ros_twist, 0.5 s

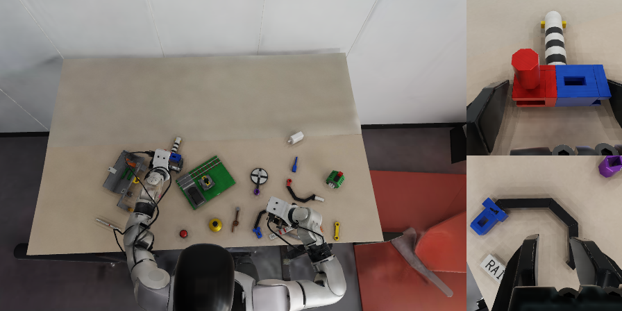R 248 -178 42, 17 46 -87, 94 -34 0, 26. L 453 197 14, 82 -16 -55, -23 -97 -6, 78. Camera 26 -43 1092, 38 1 -92, 4 -100 1

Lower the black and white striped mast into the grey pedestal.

right_twist: {linear: {x: 0.000, y: 0.000, z: 0.000}, angular: {x: 0.00, y: 0.00, z: 0.00}}
right_gripper: {position: 0.026}
left_twist: {linear: {x: -0.001, y: 0.000, z: -0.001}, angular: {x: 0.00, y: 0.00, z: 0.00}}
left_gripper: {position: 0.037}
